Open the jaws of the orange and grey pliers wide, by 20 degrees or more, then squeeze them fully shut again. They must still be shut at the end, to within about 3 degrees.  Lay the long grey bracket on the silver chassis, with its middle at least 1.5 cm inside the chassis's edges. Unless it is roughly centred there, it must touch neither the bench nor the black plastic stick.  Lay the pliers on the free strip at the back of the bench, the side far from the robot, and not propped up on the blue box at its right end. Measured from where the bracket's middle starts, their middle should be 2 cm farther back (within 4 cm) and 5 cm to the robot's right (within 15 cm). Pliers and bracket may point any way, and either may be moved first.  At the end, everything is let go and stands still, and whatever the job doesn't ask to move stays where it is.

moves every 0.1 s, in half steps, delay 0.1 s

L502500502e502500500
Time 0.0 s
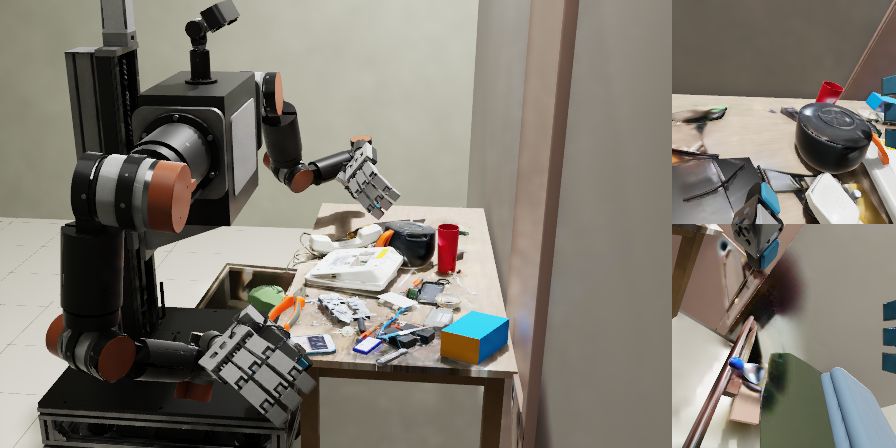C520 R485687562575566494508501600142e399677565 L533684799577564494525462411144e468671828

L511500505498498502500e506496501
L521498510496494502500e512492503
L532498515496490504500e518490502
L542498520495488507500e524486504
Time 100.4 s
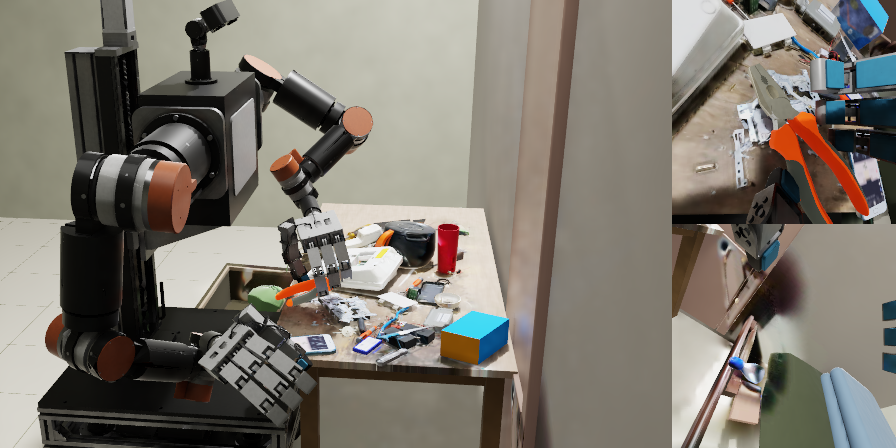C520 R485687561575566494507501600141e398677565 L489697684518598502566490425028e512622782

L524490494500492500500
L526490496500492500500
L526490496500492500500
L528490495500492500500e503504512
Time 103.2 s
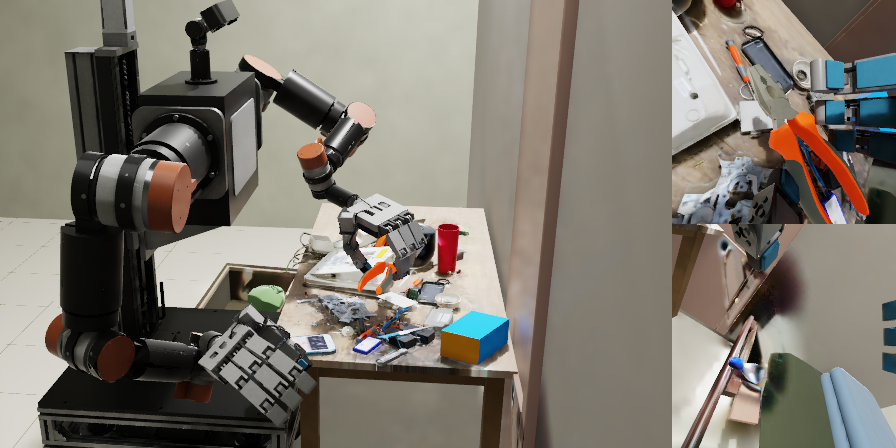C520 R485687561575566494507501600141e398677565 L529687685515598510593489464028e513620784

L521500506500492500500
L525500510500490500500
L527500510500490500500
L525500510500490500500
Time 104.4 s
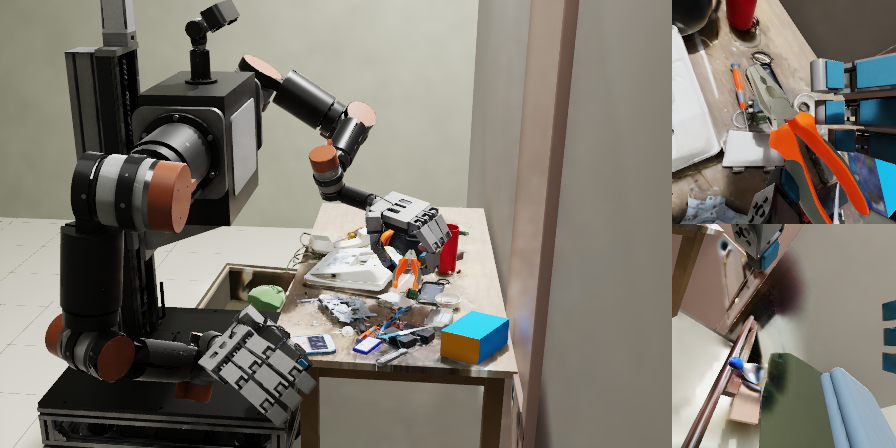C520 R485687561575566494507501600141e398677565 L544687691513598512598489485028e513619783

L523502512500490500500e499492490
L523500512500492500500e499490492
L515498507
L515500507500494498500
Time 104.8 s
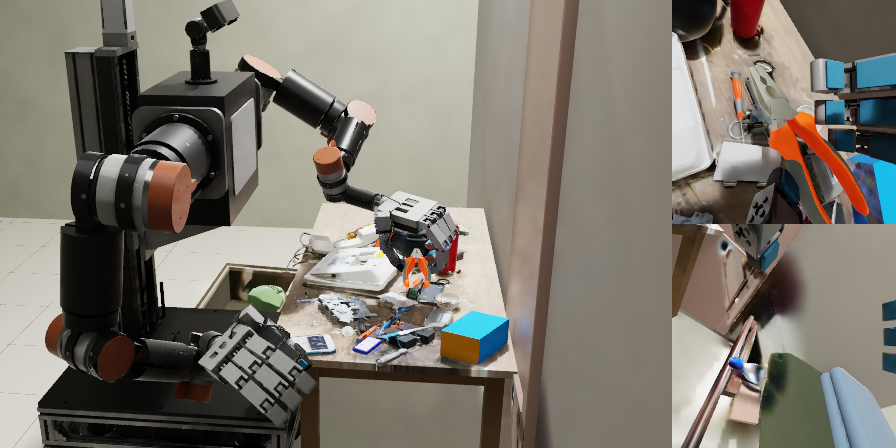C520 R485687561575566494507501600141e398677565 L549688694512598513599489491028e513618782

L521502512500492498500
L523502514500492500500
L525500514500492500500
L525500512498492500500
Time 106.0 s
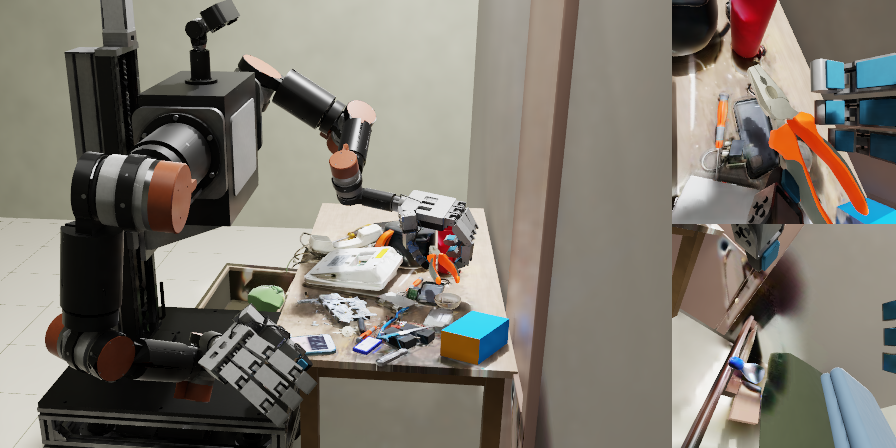C520 R485687561575566494507501600141e398677565 L564689701511598515599488509028e513618781

L525504510500494500500
L517502508
L515504507500496500500
L523508510500494500500
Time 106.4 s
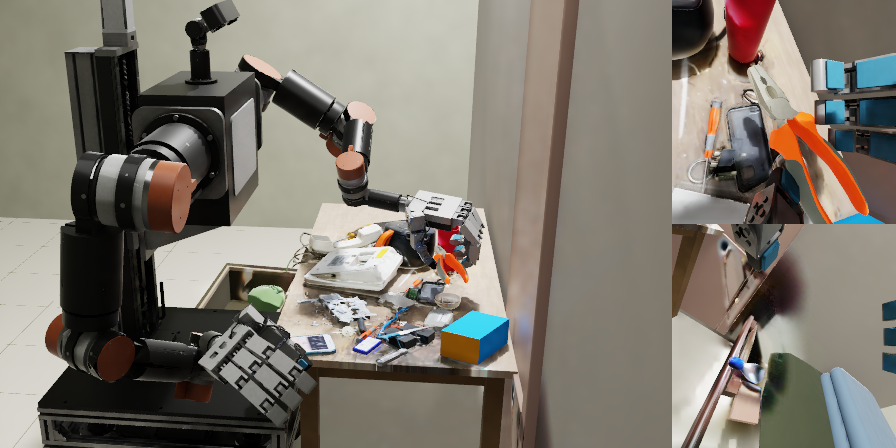C520 R485687561575566494507501600141e398677565 L569689703510598515598488512028e513619781

L523508510498494500500
L523508510500494500500e497496486
L525510510500494500500e496494482
L525506508500494498500
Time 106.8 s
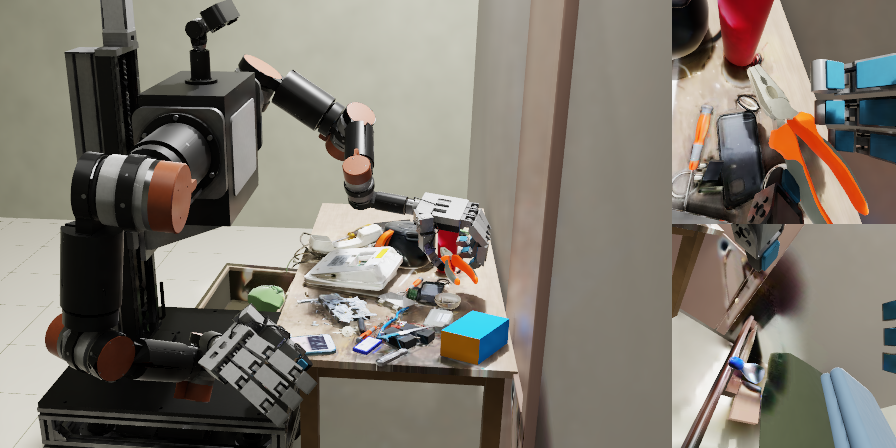C520 R485687561575566494507501600141e398677565 L574691706509598515598488517028e513619780

L523508510500494500500
L515506507
L513512505
L514520505
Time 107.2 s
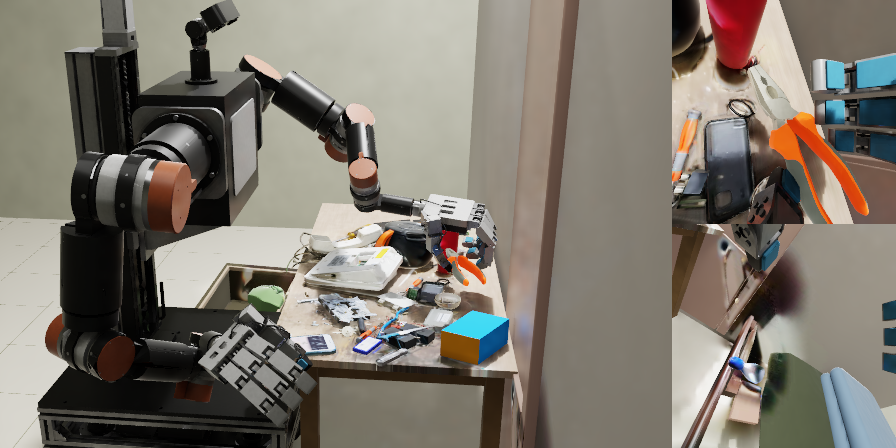C520 R485687561575566494507501600141e398677565 L578693707509598515597488520028e512620778

L514522505
L514520503e492504481
L514520503500498500500e492502479
L514514503
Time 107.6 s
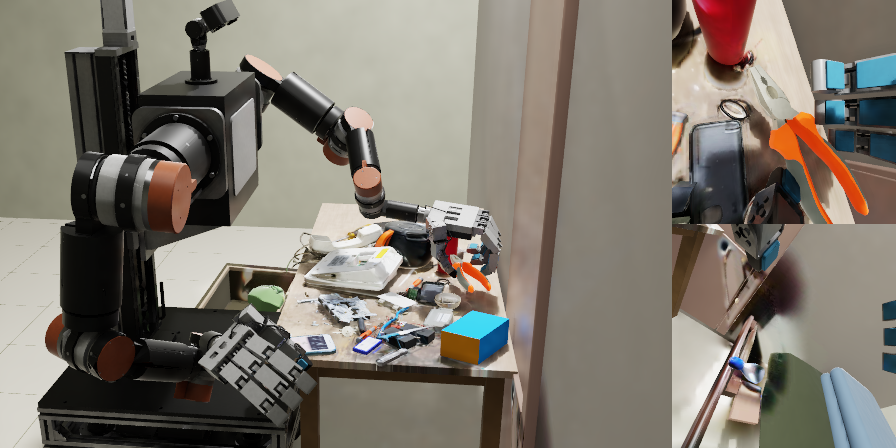C520 R485687561575566494507501600141e398677565 L582697708509598515597488521028e511622776

L506512501
L502512502
L500514502
L500516500
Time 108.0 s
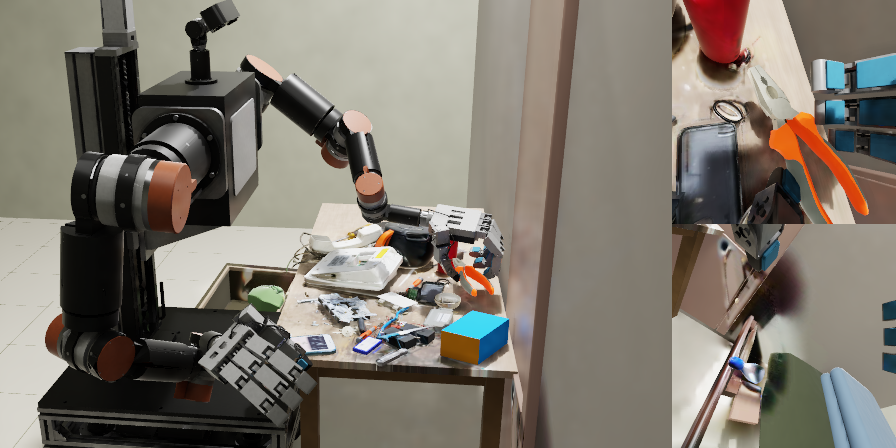C520 R485687561575566494507501600141e398677565 L583700709509598515597488521028e510624774

L502514500e493504485
L500512500e495502484
L502510500
L500510500
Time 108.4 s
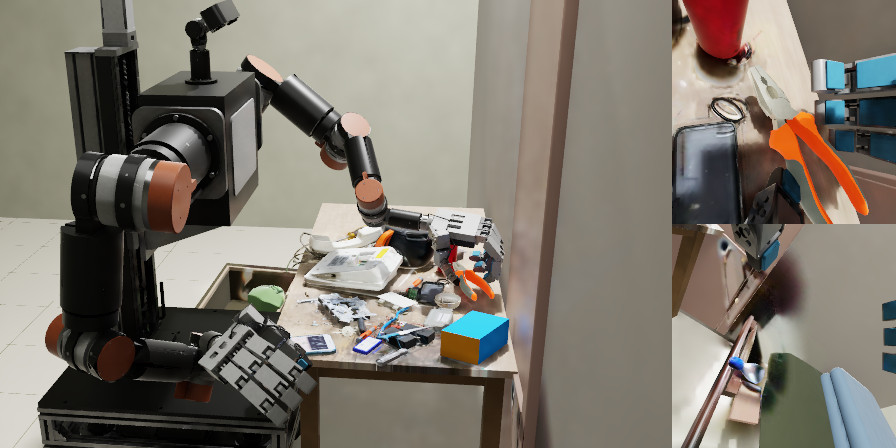C520 R485687561575566494507501600141e398677565 L583703709509598515597488521028e509625772

L500510500
L500508500
L500508500
L500506500
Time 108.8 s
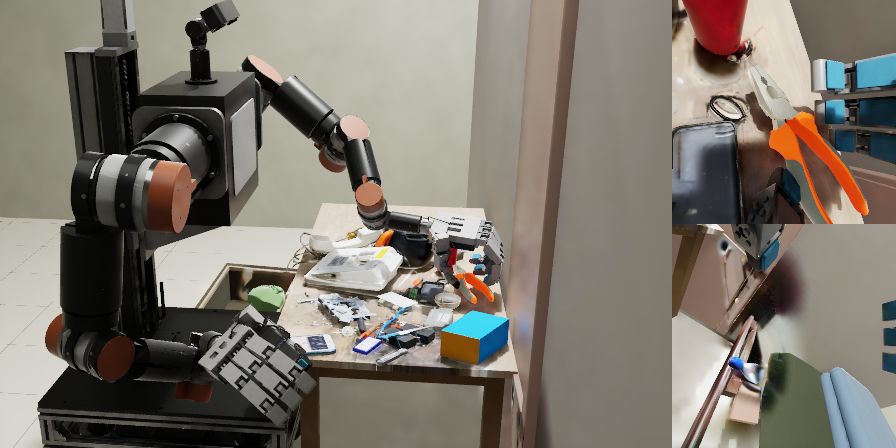C520 R485687561575566494507501600141e398677565 L583705709509598515597488521028e508627772

L500506500
L500506500
L500504500
L500504500
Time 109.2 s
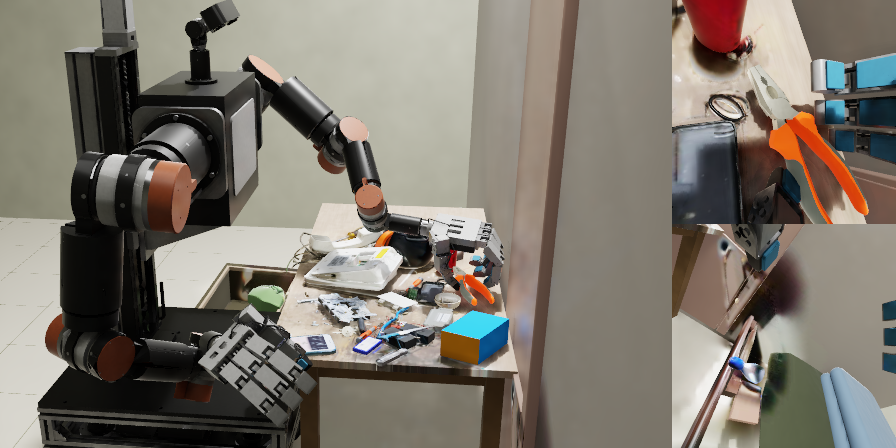C520 R485687561575566494507501600141e398677565 L584706709509598515597488521028e508628771

L500506498
L500506498
L498504500
L500504500
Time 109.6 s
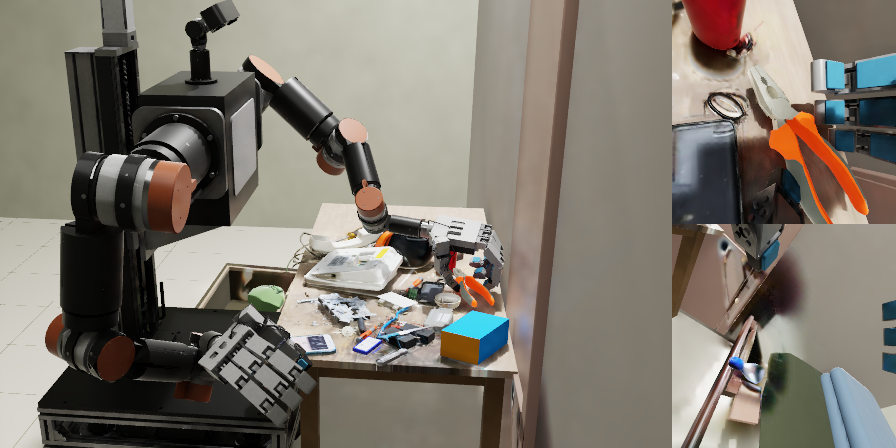C520 R485687561575566494507501600141e398677565 L584707709509598515597488521028e507628771

L500506500e495498488
L500506500
L500502500
L500504500
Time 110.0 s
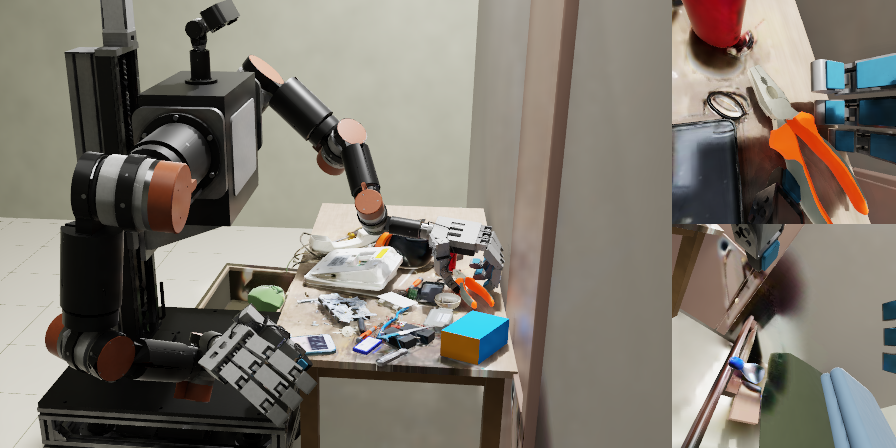C520 R485687561575566494507501600141e398677565 L584708709509598515597488521028e507628769

hold
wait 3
L500502500
L500504500
L500504500
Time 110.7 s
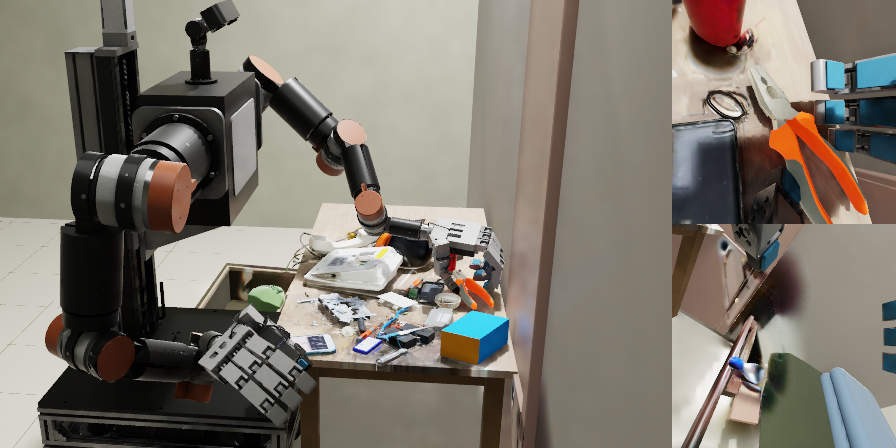C520 R485687561575566494507501600141e398677565 L584708709509598515597488521028e506629769

L500504500
L500504500
L500504500
hold
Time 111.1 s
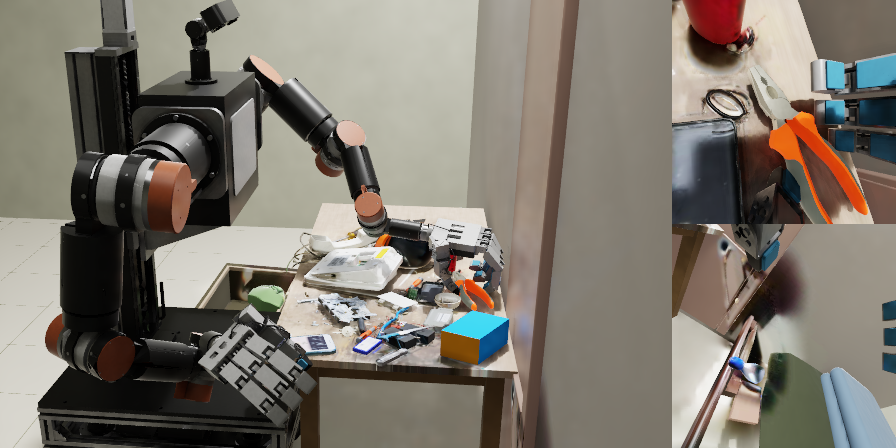C520 R485687561575566494507501600141e398677565 L584709709509598515597488521028e506629769

L500504500
L500504500
hold
L500504500
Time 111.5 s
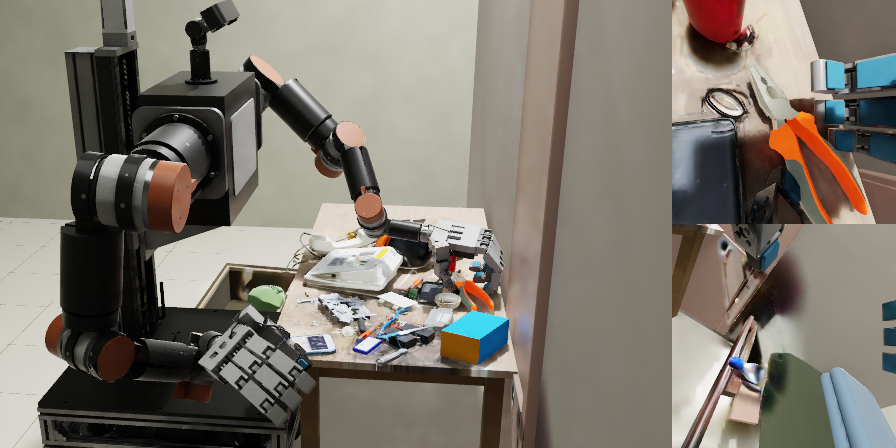C520 R485687561575566494507501600141e398677565 L584710709509598515597488521028e506630769

L500506500
hold
L500502500
L500504500
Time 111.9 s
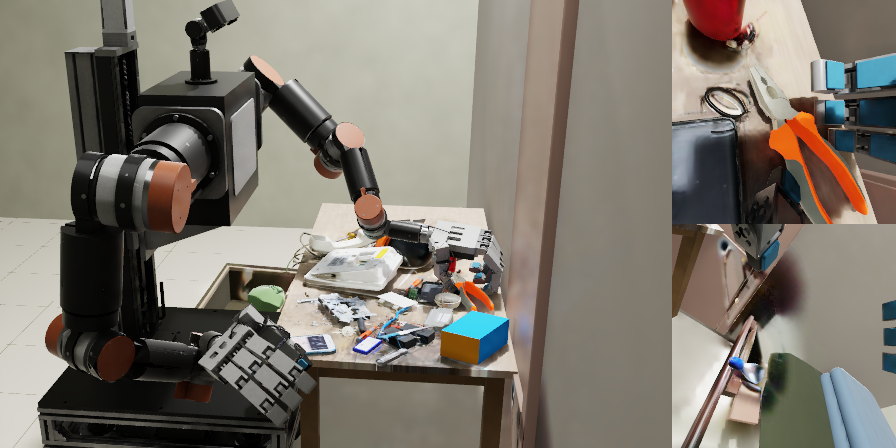C520 R485687561575566494507501600141e398677565 L584710709509598515597488521028e505631768

hold
L500500500
hold
L500500500
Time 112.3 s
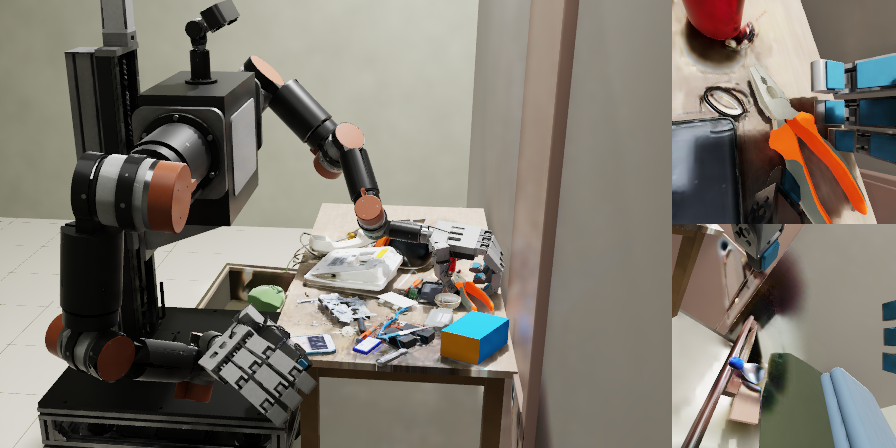C520 R485687561575566494507501600141e398677565 L584710709509598515597488521028e505631768

hold
L500498500500500500524
L500498500500498500524
L500498500500498500520
L498498500500500500513
